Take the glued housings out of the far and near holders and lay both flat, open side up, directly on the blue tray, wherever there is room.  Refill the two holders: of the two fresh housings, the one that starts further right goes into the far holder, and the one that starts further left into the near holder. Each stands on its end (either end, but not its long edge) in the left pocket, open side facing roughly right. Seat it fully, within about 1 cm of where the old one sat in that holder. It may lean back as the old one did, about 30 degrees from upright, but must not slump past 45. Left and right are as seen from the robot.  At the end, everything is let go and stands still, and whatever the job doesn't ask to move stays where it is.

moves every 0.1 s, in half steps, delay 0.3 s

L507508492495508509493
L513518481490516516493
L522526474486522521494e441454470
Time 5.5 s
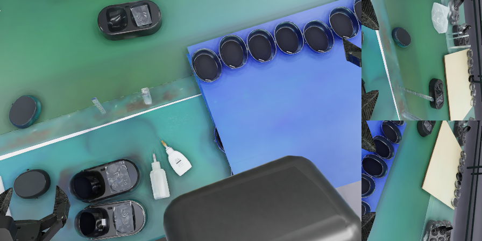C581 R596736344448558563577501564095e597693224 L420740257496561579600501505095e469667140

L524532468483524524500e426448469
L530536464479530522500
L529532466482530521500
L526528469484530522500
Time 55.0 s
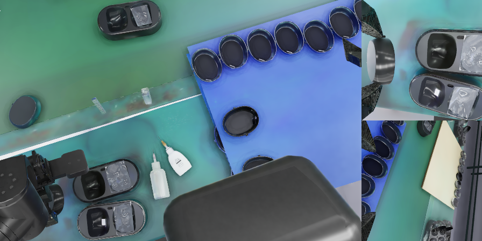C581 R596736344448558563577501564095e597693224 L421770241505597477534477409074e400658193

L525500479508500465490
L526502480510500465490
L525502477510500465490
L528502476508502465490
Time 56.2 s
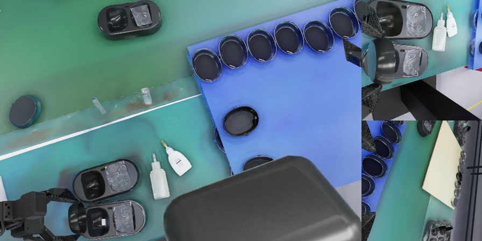C581 R596736344448558563577501564095e597693224 L441769232569573494513480403074e400655184

L511500498504500489490
L511502493504498489490
L510500495504498489490
L509500493504500489490
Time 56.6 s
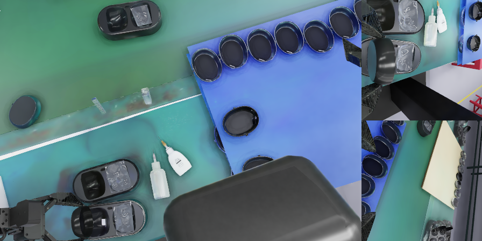C581 R596736344448558563577501564095e597693224 L444769230575566496511481402074e403660184

L511502493504500489490
L506502500503500492490
hold
L499500504
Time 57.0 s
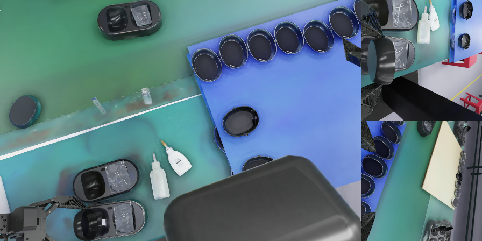C581 R596736344448558563577501564095e597693224 L446769229580560498510483402074e406664184

hold
hold
hold
L501516504504500501490
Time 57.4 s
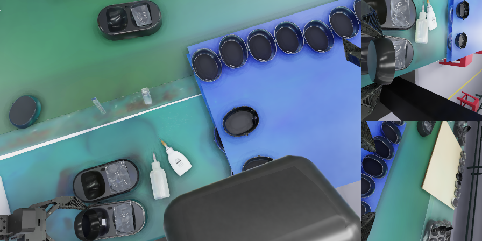C581 R596736344448558563577501564095e597693224 L446769229581559498510483402074e407667185

L501530504506500502490
L501528504
L499522504
L497522501
L500520500
L500516500
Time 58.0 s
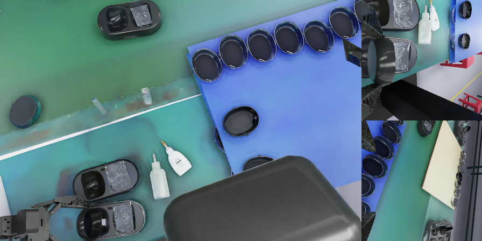C581 R596736344448558563577501564095e597693224 L446774229580559500510486401074e410671187

L500514500
L500514500
L500514500
L498512499
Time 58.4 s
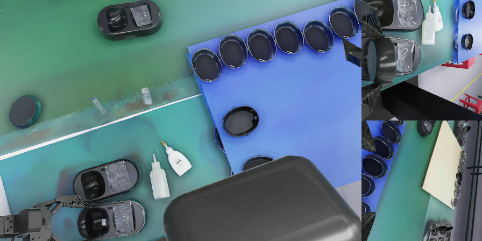C581 R596736344448558563577501564095e597693224 L447778229580559500510486401074e413674189

L498508499
L500504500502500501522
L500500500502500501522
L500500500500500500520
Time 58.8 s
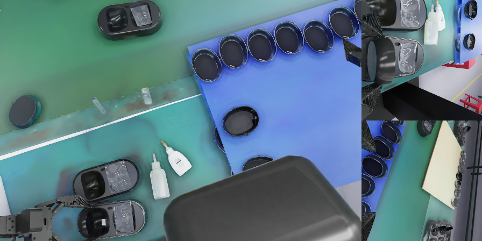C581 R596736344448558563577501564095e597693224 L446780229580559500510486401074e415677191

L501500498500500500511
hold
hold
hold
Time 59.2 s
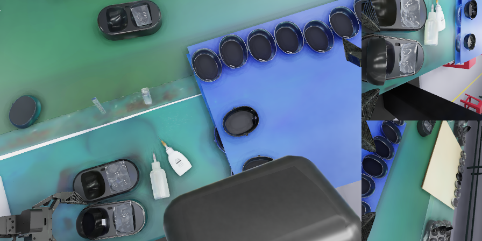C581 R596736344448558563577501564095e597693224 L447780229580559500510487401095e414677191

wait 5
L496480501
L491458501
L485442501
L485436501497500501500
L472460524495488509500
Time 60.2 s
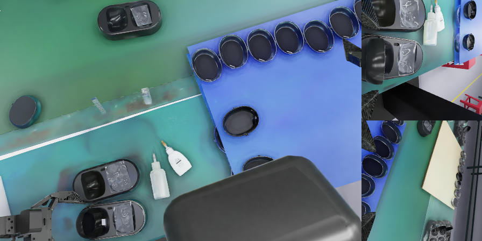C581 R596736344448558563577501564095e597693224 L445776230580560500510487401095e411673189

L465484545493480514500
L464500553492476516500
L463504557494474517500
L463508557495474515500
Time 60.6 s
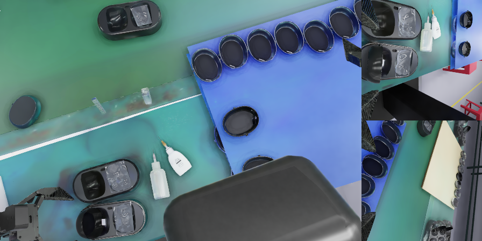C581 R596736344448558563577501564095e597693224 L439769235576565505519484403095e404662184

L463508557495474513500
L461510560497472514500
L460510562499470515500
L463510561500470511500e505506498
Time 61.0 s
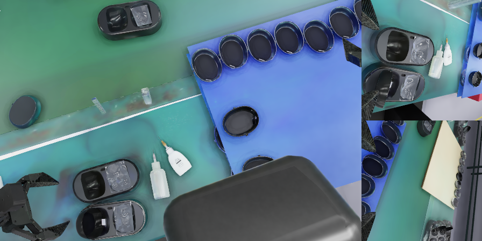C581 R596736344448558563577501564095e597693224 L431771246566573515540483410095e402657184

L463508561498470510500e507514498
L463510561499468508500
L465510562502470507500
L463512561504470508500
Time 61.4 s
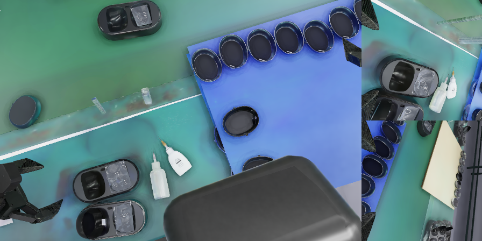C581 R596736344448558563577501564095e597693224 L422773258554580528560486421095e402658185

L460510564504468508500
L460510562504468506500
L460510564507468505500
L459512562508468503500
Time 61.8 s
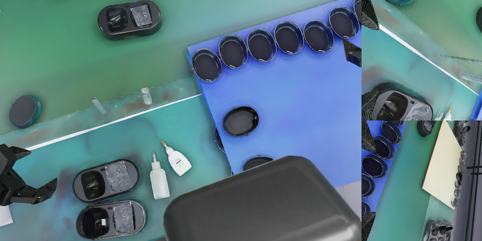C581 R596736344448558563577501564095e597693224 L415776270541582539577491437095e404661186

L459512562508468503500
L458510563509468503500
L460510564510468502500
L476506538506482500500
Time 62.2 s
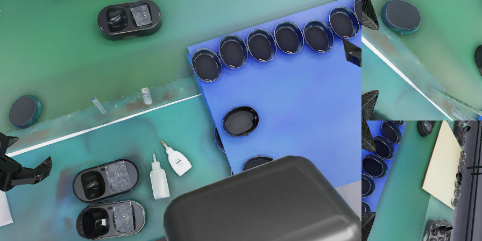C581 R596736344448558563577501564095e597693224 L406779282528581551590496456095e407667188

L479504535506484500500
L471506538508480501500
L476506538507480498500e526530516
L486502522505490498500
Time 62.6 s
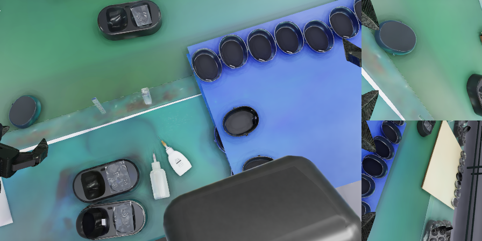C581 R596736344448558563577501564095e597693224 L400781291518579559596500471095e410672191

L488500521505492498500
L487506519504490499500
L487502523504490499500
L489502519504492499500
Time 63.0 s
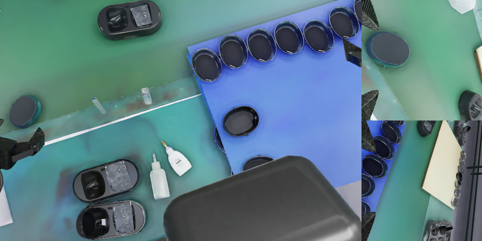C581 R596736344448558563577501564095e597693224 L396782296513576563598500480095e414676194

L489500517504492499500
L493500514503494499500
L491500514503494499500
L491500514504494499500
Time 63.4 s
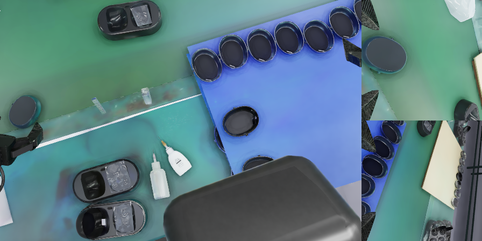C581 R596736344448558563577501564095e597693224 L394783299509574566599500486095e416678196

L494502511
L497500508
L498498506
hold
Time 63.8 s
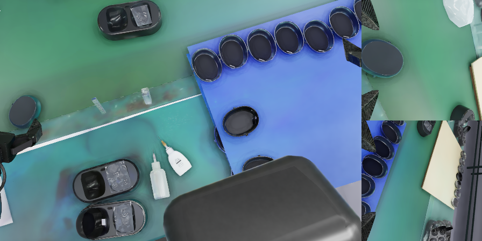C581 R596736344448558563577501564095e597693224 L393783301507573568599500489095e417679197

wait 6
L501516509500494500500
L501528515500490500500
L503524516500492500500
L498520512
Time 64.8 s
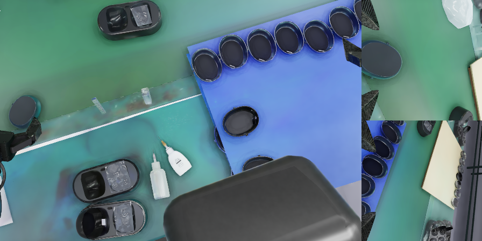C581 R596736344448558563577501564095e597693224 L392784302506573568600500491095e418680199

L497520509
L502520507
L500514506
L498512506
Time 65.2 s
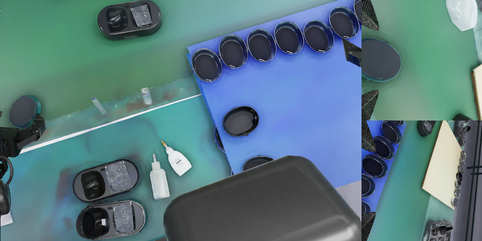C581 R596736344448558563577501564095e597693224 L393789305504573568600500494095e421683203

L499512504
L501512504
L501512504
L499508504
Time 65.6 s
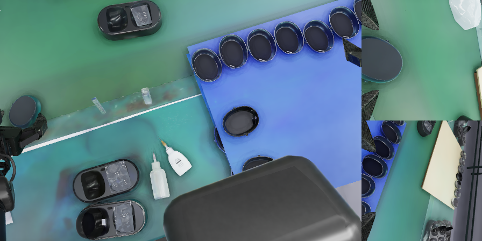C581 R596736344448558563577501564095e597693224 L393792306504573568600500494095e423684207

L499504502500500500460
L500500500500500500460
L500500500500500500460
L500500500500500500460
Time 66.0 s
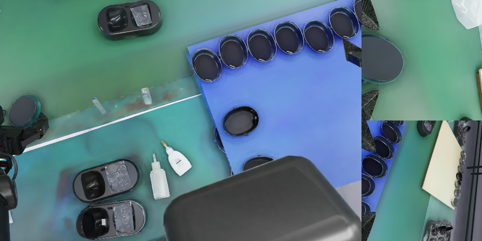C581 R596736344448558563577501564095e597693224 L393793306504573568600500494092e424685210

L500500500500500500460
L500498500500500500460
hold
hold
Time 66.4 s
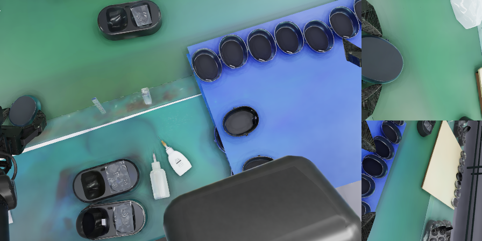C581 R596736344448558563577501564095e597693224 L393793306504573568600500494079e424685209

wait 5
L500478500
L500456500
L509440493497496490490
L522440480491488478490
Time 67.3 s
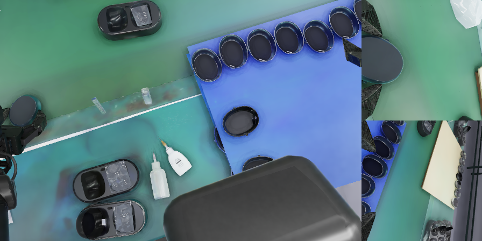C581 R596736344448558563577501564095e597693224 L393791306504573568600500494079e422684207

L526448475489484473490
L527456473487484472490
L528466470485482471490
L525468473485480471490
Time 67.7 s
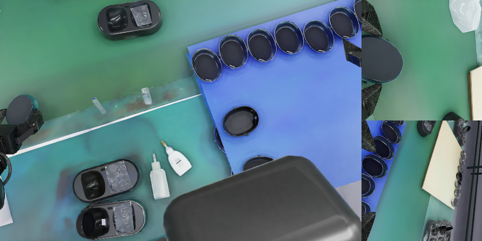C581 R596736344448558563577501564095e597693224 L396780303508576565599486503079e417680198

L527472473484480473490
L524474475484480473490
L525478473482480472490
L523482472482478472490
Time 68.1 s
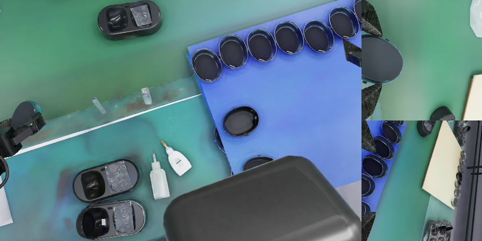C581 R596736344448558563577501564095e597693224 L403774297517581557592467520079e414677194

L525482477482478474490e514516507
L522486474482478474490e519520511
L525486479482476474490
L521490478479476475490
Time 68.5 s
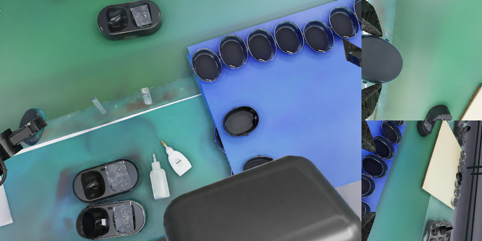C581 R596736344448558563577501564095e597693224 L408771290525584548580454539079e415677194

L525492479479476475490
L523494478481476476490
L525496477479476475490e507506509
L524498475477474477490e502502505
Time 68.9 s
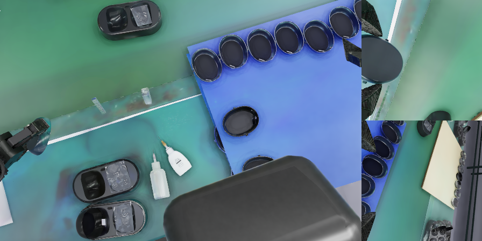C581 R596736344448558563577501564095e597693224 L414769284533586539563449558079e418681197

L524504470476476479490
L529506468476478479490
L529506468473476480490
L528506470473476480490
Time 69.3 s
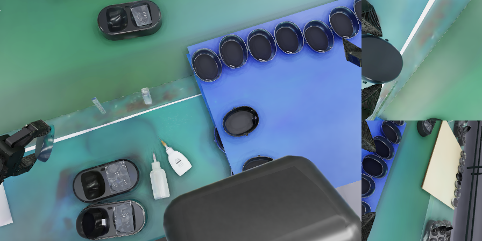C581 R596736344448558563577501564095e597693224 L420768279541585532543450575079e421683198

L533506467471478479490
L531506467471478479490
L535506468473478482490e504500472
L533504467470478483490e497494467
